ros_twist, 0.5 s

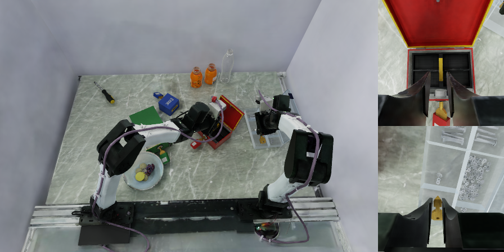R 336 -346 54, 48 12 -87, 26 -97 1, 13. L 354 -129 94, 54 -67 -52, -78 -63 0, 26. Camera -175 -1 952, 52 -2 -85, -3 -100 0

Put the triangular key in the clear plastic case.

right_twist: {linear: {x: 0.002, y: -0.001, z: -0.001}, angular: {x: 0.00, y: 0.00, z: 0.00}}
right_gripper: {position: 0.000}
left_twist: {linear: {x: 0.076, y: 0.186, z: 0.069}, angular: {x: 0.11, y: 0.33, z: -0.01}}
left_gripper: {position: 0.000}
